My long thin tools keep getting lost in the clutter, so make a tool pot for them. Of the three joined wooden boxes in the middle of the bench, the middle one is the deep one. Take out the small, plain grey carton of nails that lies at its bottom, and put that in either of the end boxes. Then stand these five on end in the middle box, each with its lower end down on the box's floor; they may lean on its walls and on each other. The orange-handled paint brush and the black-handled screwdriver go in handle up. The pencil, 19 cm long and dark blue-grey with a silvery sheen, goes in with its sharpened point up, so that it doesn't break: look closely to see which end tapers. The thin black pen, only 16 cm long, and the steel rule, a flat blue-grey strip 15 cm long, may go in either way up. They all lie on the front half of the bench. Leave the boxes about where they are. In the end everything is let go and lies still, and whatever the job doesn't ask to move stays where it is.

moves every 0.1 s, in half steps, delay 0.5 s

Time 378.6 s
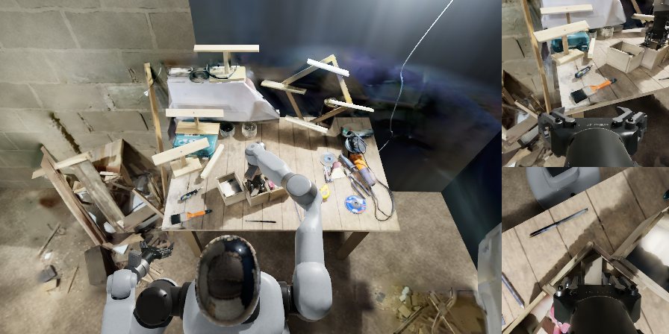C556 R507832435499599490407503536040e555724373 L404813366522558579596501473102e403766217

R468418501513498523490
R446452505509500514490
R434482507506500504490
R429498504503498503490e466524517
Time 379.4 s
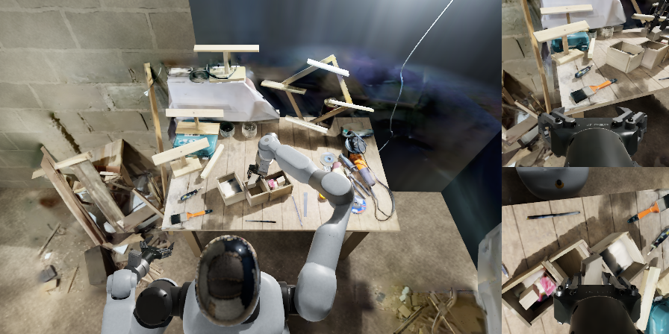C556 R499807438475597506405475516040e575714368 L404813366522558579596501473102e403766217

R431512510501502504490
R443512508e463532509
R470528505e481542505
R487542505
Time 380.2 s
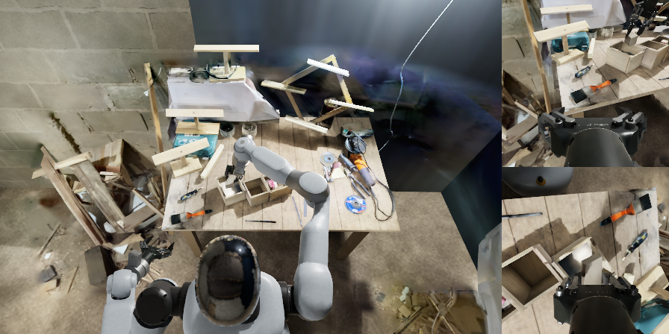C556 R474811439472596508406471515040e559722373 L404813366522558579596501473102e403766217

R501524502e502526499
R499518503e502526499
R498512501
R501510502
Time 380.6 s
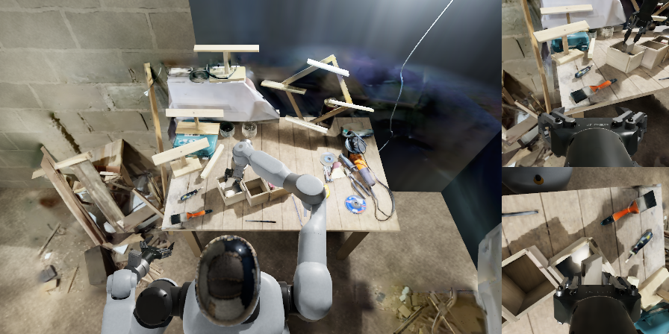C556 R473817439472596508406471516040e557728373 L404813366522558579596501473102e403766217

R499510503
R499510503
R499512503
R501508504
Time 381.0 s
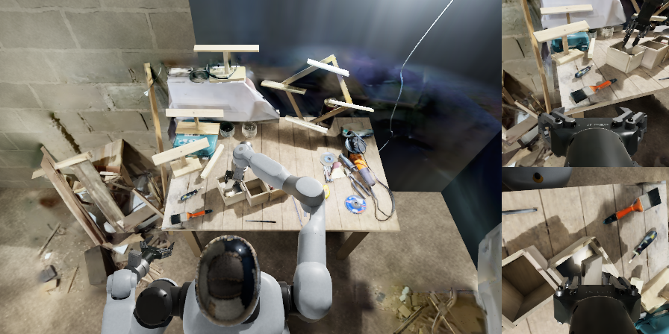C556 R473821439472596508406471516040e557731373 L404813366522558579596501473102e403766217

R501502502502500499514
R499498503502502499512
R499498503500500500509
R501498504
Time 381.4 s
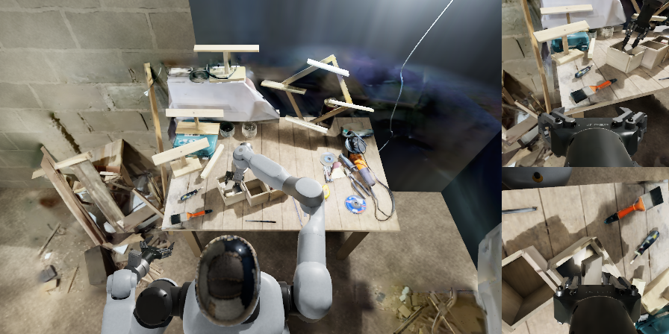C556 R473824439472596508406471516040e557732373 L404813366522558579596501473102e403766217

R501498504
hold
hold
hold
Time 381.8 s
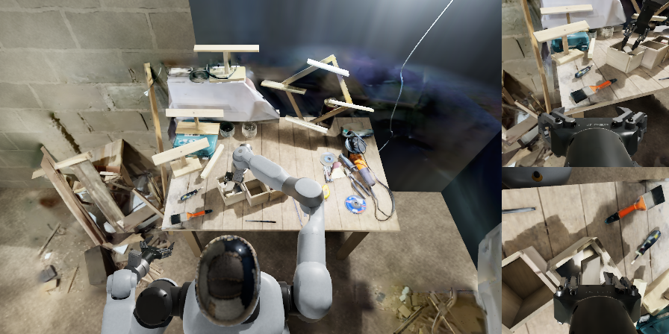C556 R473824439472596508406471516050e557732373 L404813366522558579596501473102e403766217

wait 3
R502486499
R502472499
R516442490497512503500
R532422478491522505500
R560438459484534508500
R577466442480544509500e612508468
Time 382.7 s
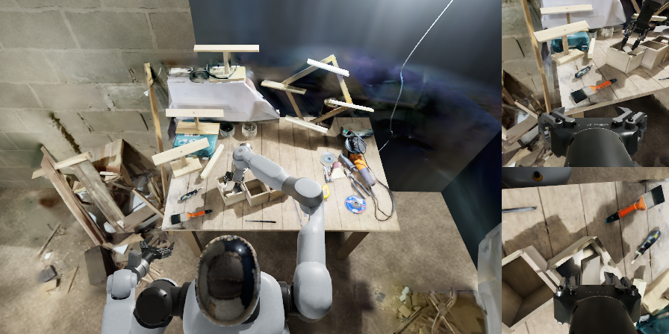C556 R473823439472596508406471516050e558731373 L404813366522558579596501473102e403766217

R591490429478548510492e622520456
R587494424477546513492
R589502423476546511488
R588506426476548511492
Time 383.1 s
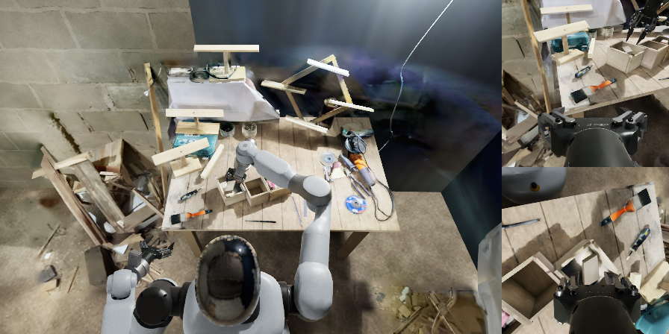C556 R479810435470595506411469533050e568728370 L404813366522558579596501473102e403766217

R588514426476548511489
R587518428476546511493
R582536432476548511495
R577550436478548510500
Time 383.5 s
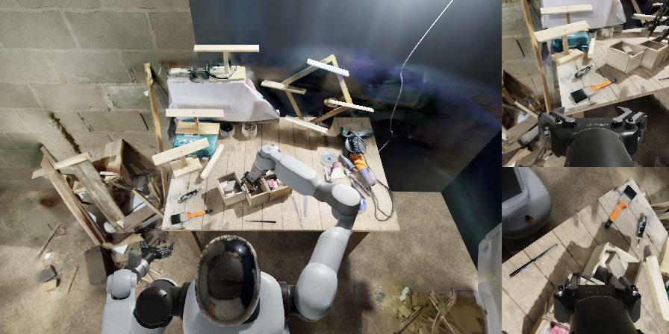C556 R498809422464593503431472567041e590730360 L404813366522558579596501473102e403766217

R566570442476546509500
R555580452477546508500e542548427
R536580470481536507500e523548451
R518574479486528507500
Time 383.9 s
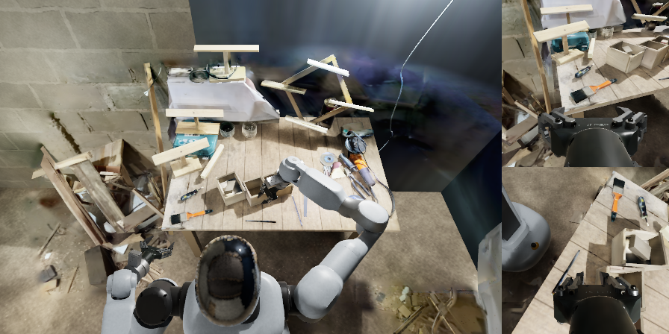C556 R515812408458591501462481591031e609734345 L404813366522558579596501473102e403766217

R508554493493518505500
R508538493494510502500
R504516499496506501500
R502506499
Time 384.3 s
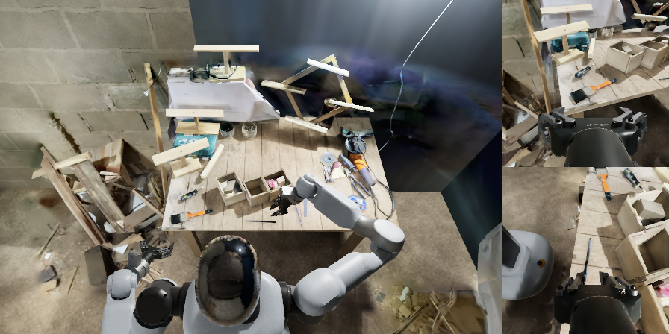C556 R526827399453588501493495600030e618740332 L404813366522558579596501473102e403766217

R500502500
hold
hold
R502508499
